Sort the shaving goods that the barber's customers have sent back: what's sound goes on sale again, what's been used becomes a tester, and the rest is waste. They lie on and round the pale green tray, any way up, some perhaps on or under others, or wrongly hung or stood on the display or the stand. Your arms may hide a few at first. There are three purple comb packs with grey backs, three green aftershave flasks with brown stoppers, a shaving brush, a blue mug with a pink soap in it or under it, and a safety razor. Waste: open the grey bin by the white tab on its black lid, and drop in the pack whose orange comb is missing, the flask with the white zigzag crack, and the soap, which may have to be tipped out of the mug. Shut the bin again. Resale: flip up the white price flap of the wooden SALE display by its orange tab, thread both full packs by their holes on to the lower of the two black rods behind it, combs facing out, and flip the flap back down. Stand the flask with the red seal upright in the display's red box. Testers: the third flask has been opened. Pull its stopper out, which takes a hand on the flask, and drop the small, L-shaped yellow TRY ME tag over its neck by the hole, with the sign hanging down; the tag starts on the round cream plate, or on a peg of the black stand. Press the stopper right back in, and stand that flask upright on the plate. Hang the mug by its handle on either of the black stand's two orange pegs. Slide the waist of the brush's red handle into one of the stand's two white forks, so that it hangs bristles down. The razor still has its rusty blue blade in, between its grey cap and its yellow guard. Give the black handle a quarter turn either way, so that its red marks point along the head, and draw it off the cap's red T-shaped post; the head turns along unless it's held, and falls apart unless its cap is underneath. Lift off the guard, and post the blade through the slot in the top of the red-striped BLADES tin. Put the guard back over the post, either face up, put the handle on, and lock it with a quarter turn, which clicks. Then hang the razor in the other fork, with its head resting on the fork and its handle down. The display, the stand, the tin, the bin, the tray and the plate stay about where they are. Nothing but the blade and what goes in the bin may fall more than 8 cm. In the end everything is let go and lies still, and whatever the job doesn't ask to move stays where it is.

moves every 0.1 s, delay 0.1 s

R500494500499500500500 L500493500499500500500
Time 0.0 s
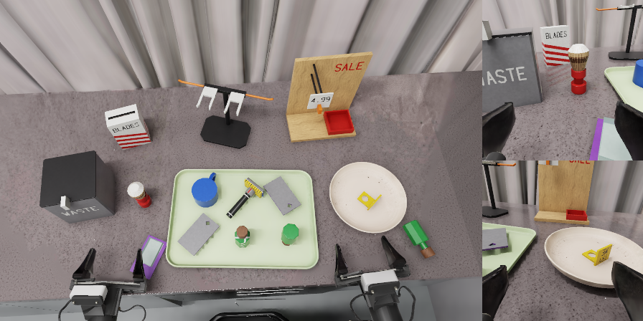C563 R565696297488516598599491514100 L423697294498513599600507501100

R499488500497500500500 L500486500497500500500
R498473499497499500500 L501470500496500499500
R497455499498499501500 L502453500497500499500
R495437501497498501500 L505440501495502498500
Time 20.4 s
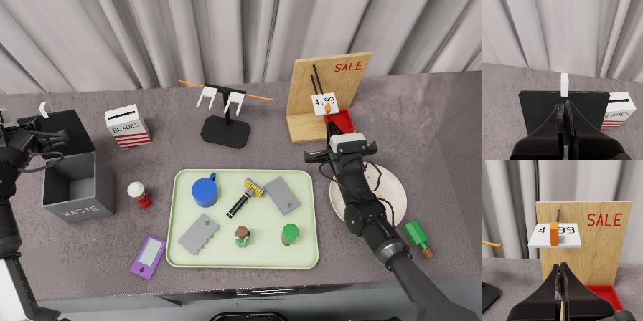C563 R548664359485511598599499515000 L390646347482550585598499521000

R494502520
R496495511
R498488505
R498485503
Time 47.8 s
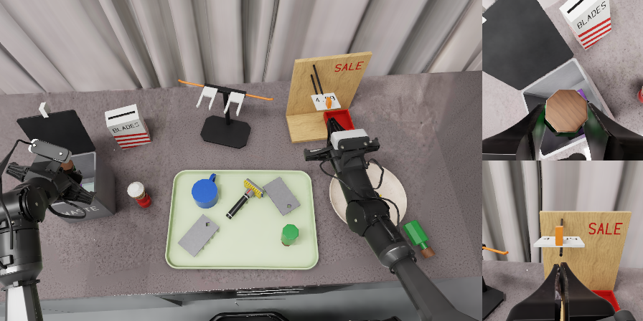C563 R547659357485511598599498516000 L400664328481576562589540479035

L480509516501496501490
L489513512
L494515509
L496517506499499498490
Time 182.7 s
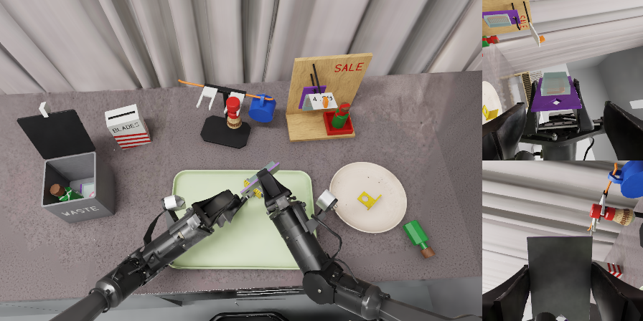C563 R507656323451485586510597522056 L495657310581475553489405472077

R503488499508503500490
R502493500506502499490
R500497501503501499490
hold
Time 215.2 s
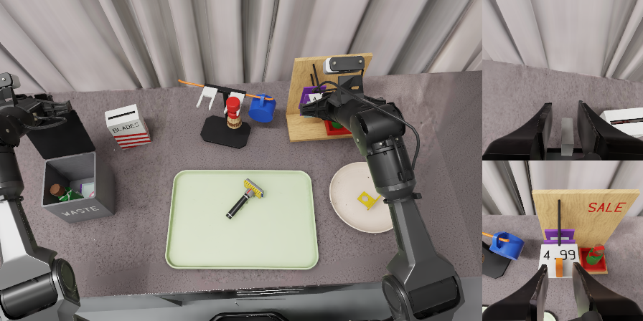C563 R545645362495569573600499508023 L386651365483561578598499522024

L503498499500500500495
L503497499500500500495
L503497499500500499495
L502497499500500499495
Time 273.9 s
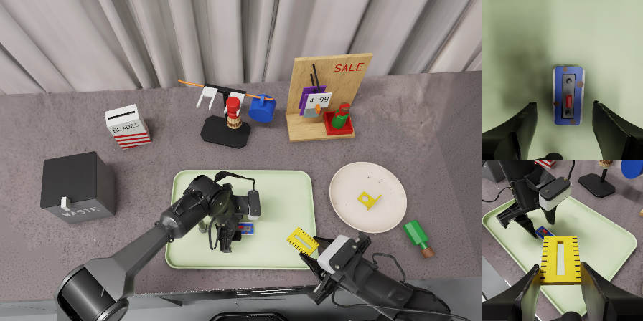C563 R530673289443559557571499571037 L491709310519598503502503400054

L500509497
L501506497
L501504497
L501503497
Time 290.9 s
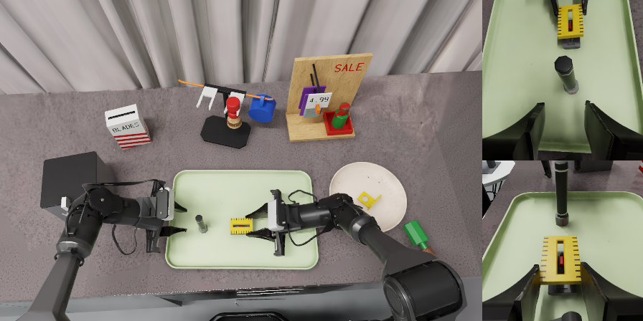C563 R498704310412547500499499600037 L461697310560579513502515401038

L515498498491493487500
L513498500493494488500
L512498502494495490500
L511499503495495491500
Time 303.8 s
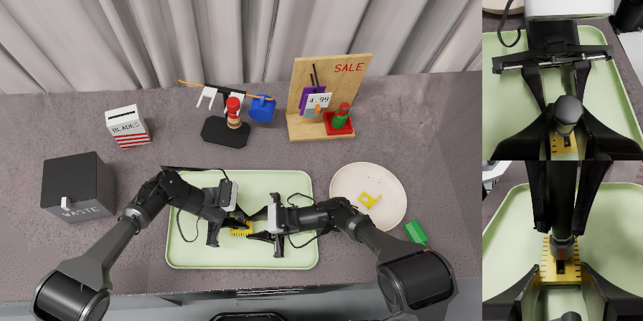C563 R498710310412547499499499600037 L498699309572569489487499401016

L500483501
L501483501
L501484501
L501486500502500498490
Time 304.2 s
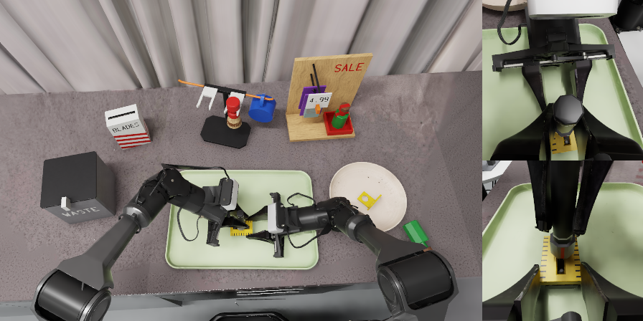C563 R498710310412547499499499600037 L498698309571570489487497401016

L500487499
L500488499
L500488499
L500488499
L500490498
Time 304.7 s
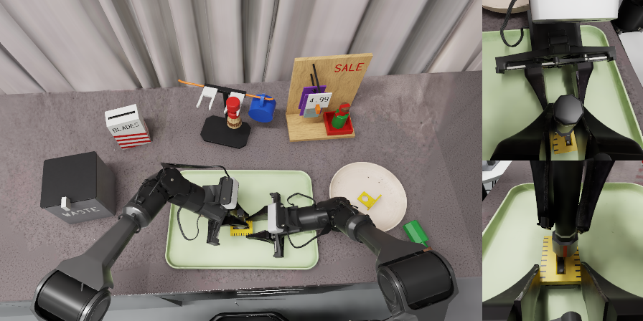C563 R498710310412547499499499600037 L498697310571570490487498401016

L500493498
L500497498
hold
hold
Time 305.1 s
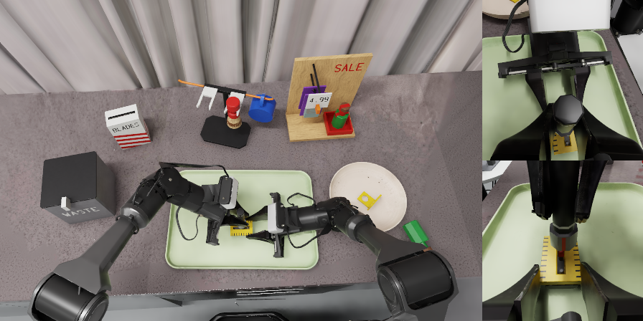C563 R498710310412547499499499600037 L498695309572569490487499401016

hold
L500503498
L500505497
L500505497
L500505499
L500503501
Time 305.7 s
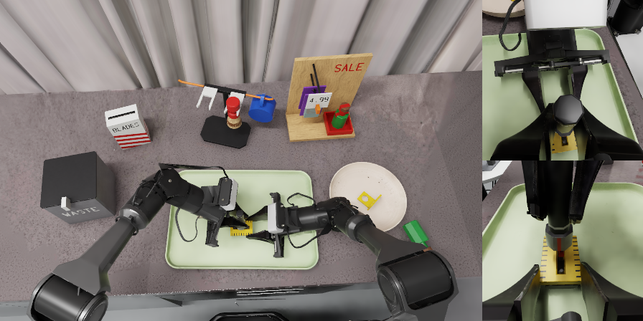C563 R498710310412547499499499600037 L498696308571569489487498401016

L501502501
L501505502
L501507502
L501509503
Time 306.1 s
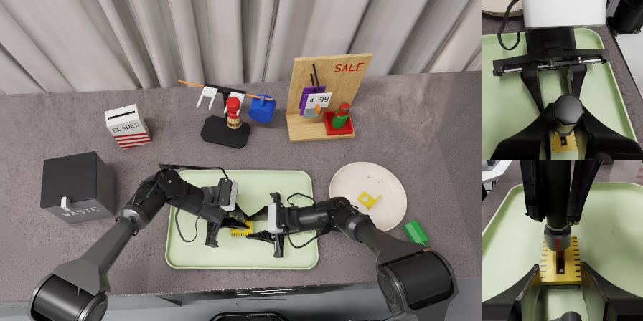C563 R498710310412547499499499600037 L498696308571569489487498401016

L501510503
L501512503
L500513502
L500514502500500501490
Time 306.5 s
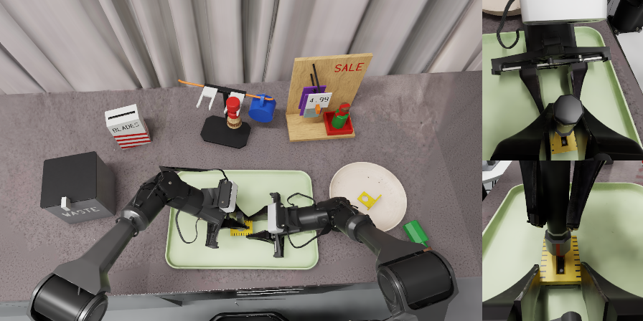C563 R498710310412547499499499600037 L498698308572569490487499401016

L499514502
L499512502
L499511501
L500510500498500502490
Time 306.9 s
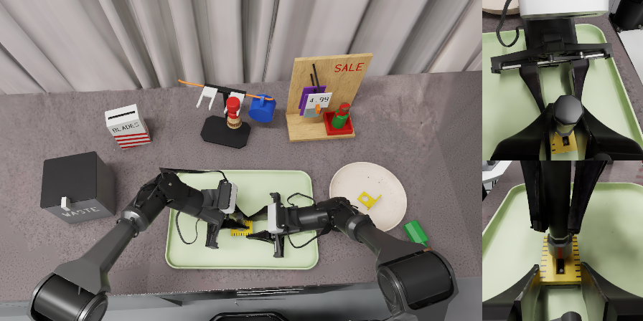C563 R498710310412547499499499600037 L498699308572569491486501401016

L500510500498500502490
L499510501498500502490
L499510501
L500509500
L499505500
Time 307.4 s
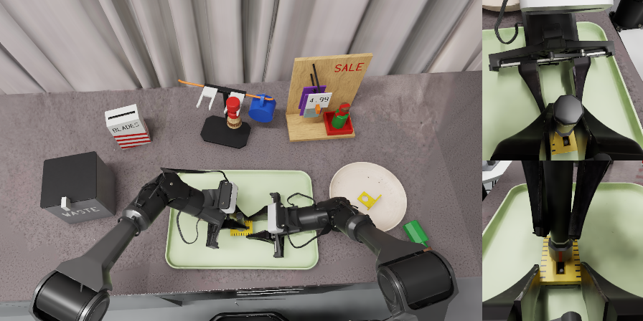C563 R498710310412547499499499600037 L498700309572569490486500401016

L499503500
L499502500
L499502499
L500502500
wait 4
R500499502500506500490 L500500501500497500490
R500498505501512501490 L500499503500495500490
R501498505501516501490 L500499503500493500490
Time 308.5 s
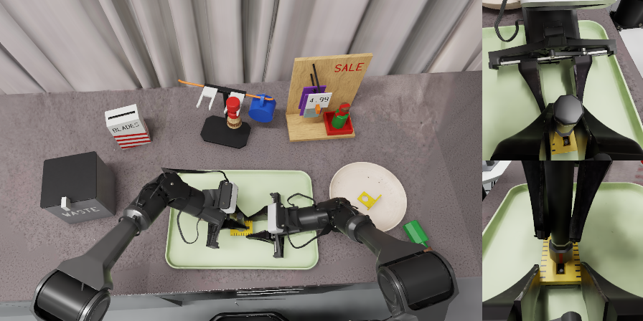C563 R498710310412547501501499600037 L498701309571569490487500401016

R502498504500518501490 L500499502500492500490
R502498504500518500490 L500500501499492499490
R502499503500517500490 L500500501499492499490
R502498502500517500490 L500499501499492499490
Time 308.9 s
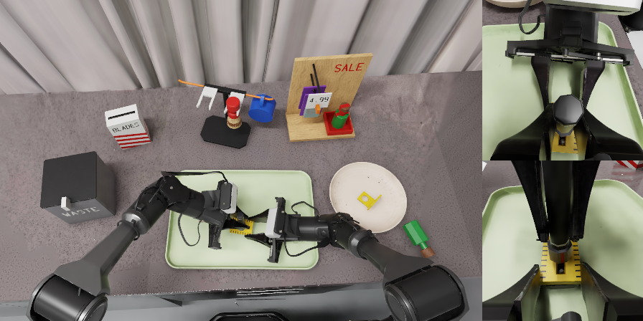C563 R499710310414547519521499598037 L498701310572569496494500400016

R502498502500516501490 L499500501499491500490
R502498501500516501490 L499500500499491500490
R502498501500516501490 L499500500499491500490
R502498501500517501490 L499500500499492500490
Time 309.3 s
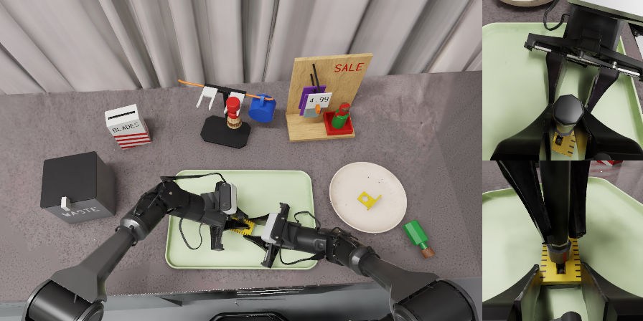C563 R499710310417546532535499594037 L498701310572569501501501400016

R502498502500517501490 L498500501498492500490
R502498502500516501490 L498500501498492500490
R503498501500516501490 L498500500499492499490
R502499500500516500490 L498500500499492499490
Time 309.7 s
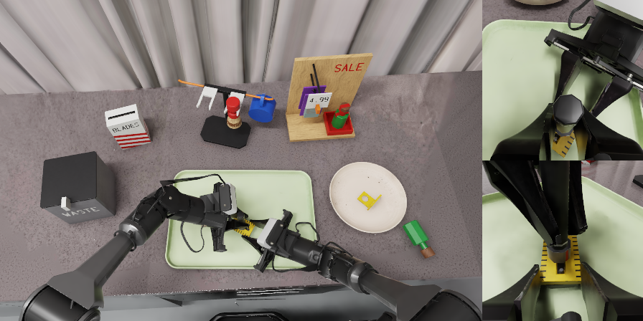C563 R499710309424546546551499586037 L498701310572569506508501400016

R503499500500516500490 L498500500499492500490
R503500500500515500490 L498500500498492500490
R502501500500515500490 L498500501499492500490
R501501499500514500490 L497500501499492500490
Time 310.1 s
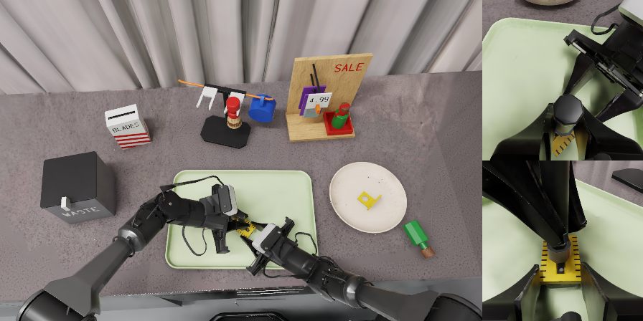C563 R499710309434546559567499575037 L499701310571569512516500401016

R502502499500514500490 L497500501499492500490
R501502499500514499490 L497500501499491500490
R500502500500514499490 L496501502499491500490
R499503500500514499490 L496501503500491500490
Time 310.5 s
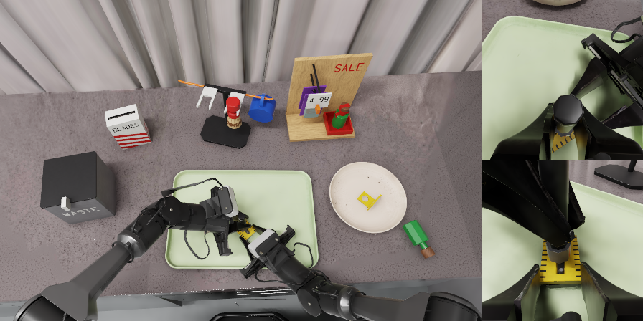C563 R499710307444546569578500563037 L499700310571569515522499403016

R499503500500514499490 L495501503500492501490
R497503499500511499490 L495501503500493501490
R495502498501507499490 L496501502500494501490
R493502497501505499490 L496501501501495501490
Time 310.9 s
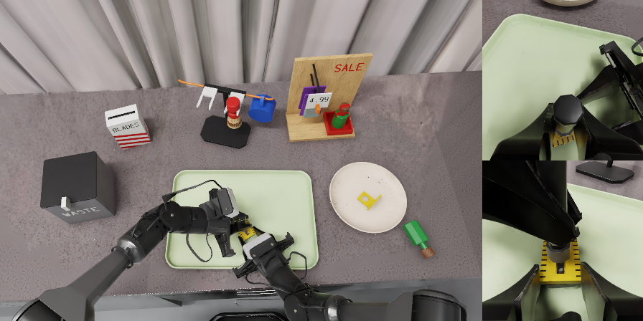C563 R499710307455546576586501551037 L499700310570569519528498404016

R492502497 L495501501501496501490
R493502498 L495501501501497501490
R493502498 L496501501
R493502498501497498490 L496501502
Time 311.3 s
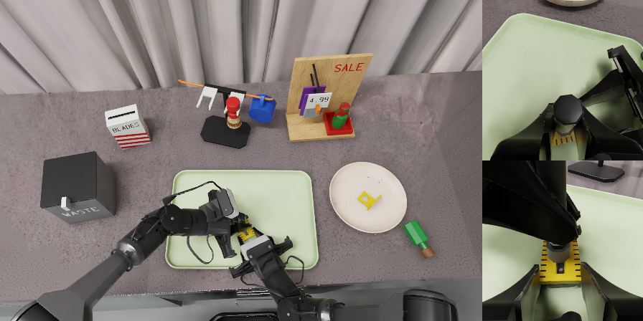C563 R499710306458546578588500547037 L499700310570569521531499405016

R494502499501497498490 L496501501
R494502499501497498490 L496501501
R494502499501496498490 L497500502
R495502499501497499490 L498500502
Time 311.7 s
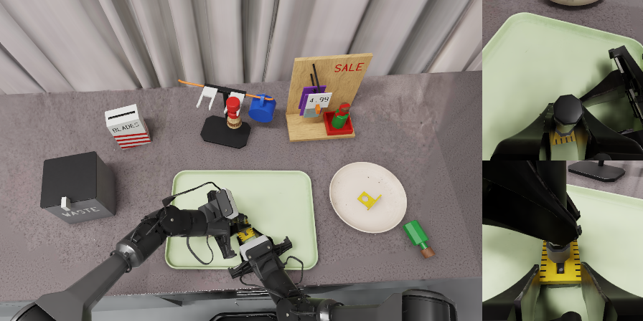C563 R498710306459546578588500547037 L499701310569569522531499405016

R496502499501497499490 L499500502
R497502499
R498502499
R498502499
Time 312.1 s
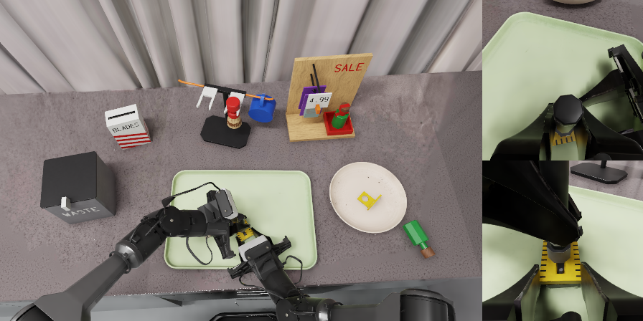C563 R498710306458546578588500548037 L498701310569569522531500405016

R498502499
R498502498
R498502498
R498502498
R498502498
R498502498
R499502498
R499502498
R498502498 L500500500499500500516
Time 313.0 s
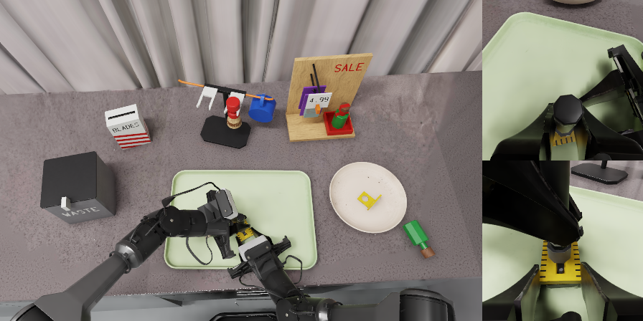C563 R498710306457545578588499548037 L498701310569569522531500405016

R499502499 L500500500500500500516
R499502499 L500500500500500500511
R499502498 L501496500
R499502498 L501495500
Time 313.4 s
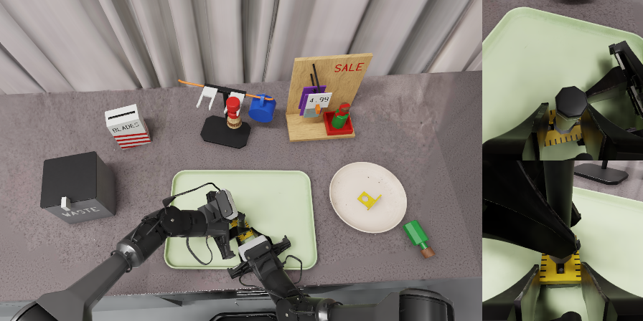C563 R498710306457545578588499548037 L498702310568570522531499405030

R499502499 L501495500
L492489496500501500500
R499501499 L483482492
R499501498 L476473492
R500502498 L474468493501500499500
